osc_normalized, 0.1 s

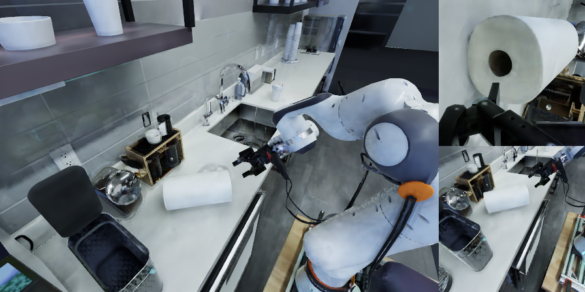R 413 -127 146, 59 60 -53, 36 39 85, 87. Camera 127 423 757, 45 -65 -61, -82 -57 0

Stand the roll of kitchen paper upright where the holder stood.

[0.004, 0.012, -0.011, 0.006, 0.001, -0.003, -0.99]
